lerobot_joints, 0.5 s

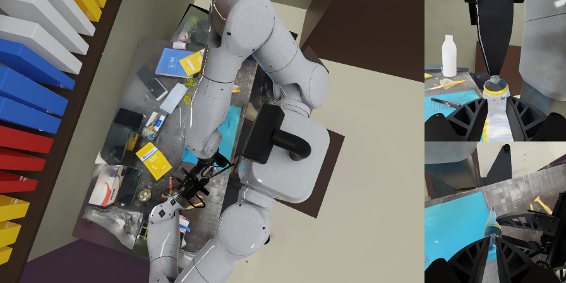R joints 47 -91 -35 -124 49 0 34, 167 70 215, -15 14 -98, 14 98 11, 7. L joints 19 -19 36 -106 -59 -39 -57, 154 82 173, -32 -94 -10, -94 31 13, 26. Camera 126 130 1091, 6 -15 -99, -92 -40 0
{"right_j1.pos": 46.5, "right_j2.pos": -91.5, "right_j3.pos": -35.0, "right_j4.pos": -124.3, "right_j5.pos": 49.3, "right_j6.pos": 0.3, "right_j7.pos": 34.4, "right_grip.pos": 8, "left_j1.pos": 19.2, "left_j2.pos": -19.4, "left_j3.pos": 35.8, "left_j4.pos": -105.9, "left_j5.pos": -58.8, "left_j6.pos": -39.1, "left_j7.pos": -56.5, "left_grip.pos": 29}

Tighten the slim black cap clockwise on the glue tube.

{"right_j1.pos": 44.2, "right_j2.pos": -90.0, "right_j3.pos": -34.1, "right_j4.pos": -124.1, "right_j5.pos": 66.1, "right_j6.pos": 14.5, "right_j7.pos": 33.3, "right_grip.pos": 0, "left_j1.pos": 19.2, "left_j2.pos": -19.4, "left_j3.pos": 35.8, "left_j4.pos": -105.9, "left_j5.pos": -58.9, "left_j6.pos": -39.1, "left_j7.pos": -56.5, "left_grip.pos": 0}
